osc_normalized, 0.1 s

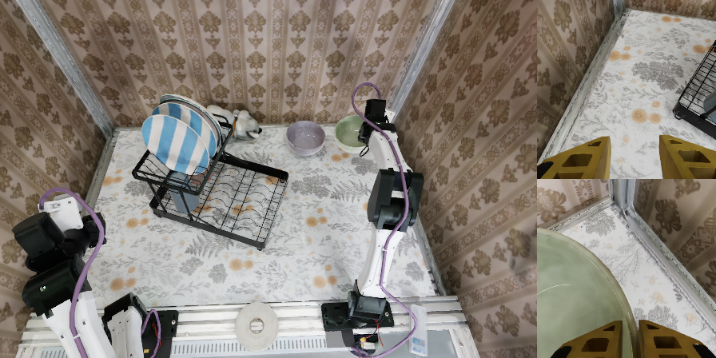R 552 -456 145, 54 -45 -71, -58 -81 7, 8. L 197 385 270, 80 25 -55, 30 -95 0, 30. Camera -136 -34 924, 56 -3 -83, -4 -100 1

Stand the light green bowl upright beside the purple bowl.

[0.015, -0.039, -0.040, 0.025, -0.007, -0.042, 1.00, 0.000, 0.000, 0.000, 0.000, 0.000, 0.000, 0.39]
